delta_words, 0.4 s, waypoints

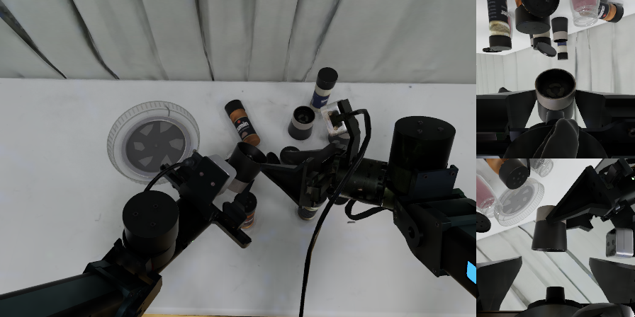R 58 478 224, -88 31 37, -47 -68 -56, 84. L -6 524 225, 63 28 73, -74 -6 67, 50. Camera 719, -1 90 44, 100 1 0

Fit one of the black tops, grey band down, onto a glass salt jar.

R left 6 down 8 away 1 tipnear 2 ccw 2 tipleft 1 L up 3 away 1 tipaway 1 close 19
